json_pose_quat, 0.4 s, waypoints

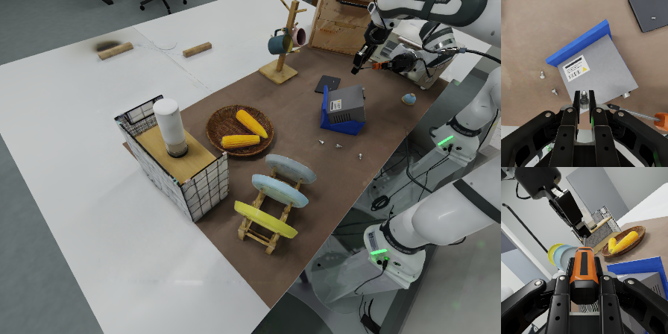R 436 -56 238, 34 93 12, 78 -20 -60, 25. L 484 86 256, 4 6 -100, 0 -100 -6, 14. Camera 254 958 743, 34 -44 -83, -72 -69 8
{"right": {"position": [0.436, -0.056, 0.238], "rotation": [0.603, -0.634, -0.189, -0.445], "gripper": 0.025}, "left": {"position": [0.484, 0.086, 0.256], "rotation": [0.032, -0.999, 0.001, -0.019], "gripper": 0.014}}

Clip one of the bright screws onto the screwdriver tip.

{"right": {"gripper": 0.000}, "left": {"position": [0.488, 0.094, 0.264], "rotation": [0.051, -0.903, 0.426, 0.004], "gripper": 0.000}}
